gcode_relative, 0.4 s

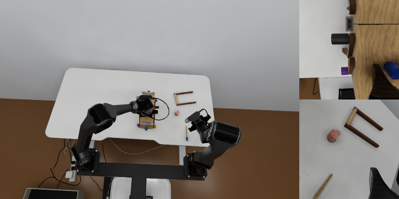R 272 -318 190, 72 8 -69, 50 -75 44, 28. L 279 -13 180, 12 -8 -99, 0 -100 8, 27. Camera -146 -27 1200, 47 0 -89, 5 -100 2

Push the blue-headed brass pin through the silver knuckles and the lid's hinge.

T1 G91 G1 X-27.3 Y4.9 Z-30.2 A4.0 B8.9 C-9.8 S28.8
T2 G91 G1 X-4.9 Y18.6 Z35.7 A0.1 B0.2 C2.7 S27.3
